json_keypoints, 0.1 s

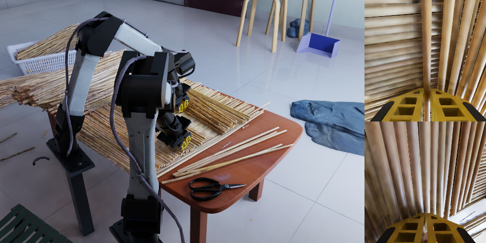R 303 8 28, 51 3 -86, 86 9 51, 0. L 443 203 21, 33 1 -94, 94 5 33, 5. Camera -242 -688 671, 52 67 -53, 79 -61 0
{"right": {"points": [242.0, 3.6, 131.8, 294.2, 6.7, 23.4, 311.4, 8.5, 33.5]}, "left": {"points": [403.3, 201.6, 134.5, 454.9, 203.2, 25.5, 431.5, 202.0, 17.2]}}

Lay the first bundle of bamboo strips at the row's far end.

{"right": {"points": [237.9, 4.7, 123.7, 285.1, 8.6, 13.0, 302.6, 10.7, 22.4]}, "left": {"points": [402.3, 201.5, 135.3, 451.3, 203.3, 25.3, 432.5, 202.3, 18.7]}}
